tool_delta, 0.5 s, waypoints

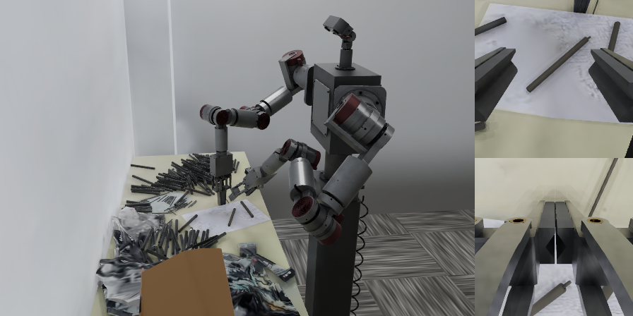R -63 841 1800, 0 100 0, 81 0 58, 1. L 8 735 1620, -43 71 56, 80 0 60, 58. Camera 856, 0 34 94, 100 0 0

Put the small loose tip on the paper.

R489505496500500501499 L500500499500501501501
